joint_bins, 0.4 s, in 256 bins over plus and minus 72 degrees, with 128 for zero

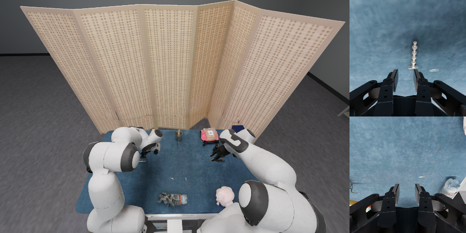R joints 35 -14 -50 -144 22 122 12, 410 -269 218, -5 51 -86, -100 -10 0, 28. L joints 2 17 -8 -134 45 133 -2, 471 284 79, -7 49 -87, -100 -9 4, 28. Camera -89 -21 1150, 69 4 -72, 6 -100 0

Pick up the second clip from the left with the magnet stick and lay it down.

128 128 128 128 128 128 128 85 128 128 128 127 129 129 127 84
